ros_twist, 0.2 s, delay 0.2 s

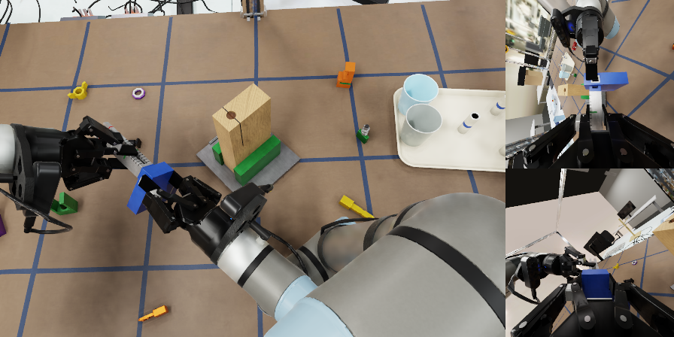R 420 158 238, 67 74 6, 55 -45 -71, 53. L 458 210 241, 25 -70 -67, -48 51 -71, 25. Camera 170 -22 809, 41 3 -91, -2 -100 -4

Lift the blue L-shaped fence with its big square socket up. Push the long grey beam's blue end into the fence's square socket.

right_twist: {linear: {x: 0.000, y: 0.000, z: 0.000}, angular: {x: 0.00, y: 0.00, z: 0.00}}
right_gripper: {position: 0.013}
left_twist: {linear: {x: -0.007, y: -0.007, z: 0.000}, angular: {x: 0.01, y: 0.00, z: 0.01}}
left_gripper: {position: 0.000}
